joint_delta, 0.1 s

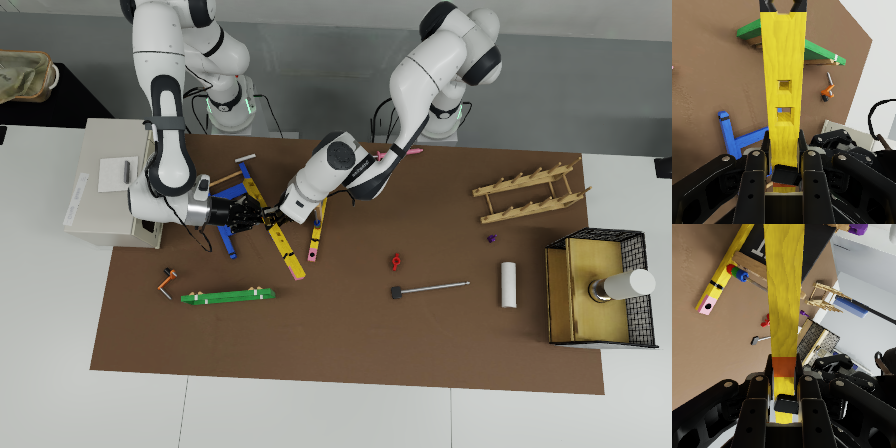R joints -10 2 10 -117 63 101 125, 532 -162 269, -6 86 -50, -49 42 77, 19. L joints -13 18 -35 -96 -8 143 -57, 555 -143 279, 26 -53 -81, 28 -76 59, 25. Camera 875 42 1449, -27 -1 -96, -4 100 0

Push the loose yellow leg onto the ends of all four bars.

R500500500500500500500485 L500500500500500500500475
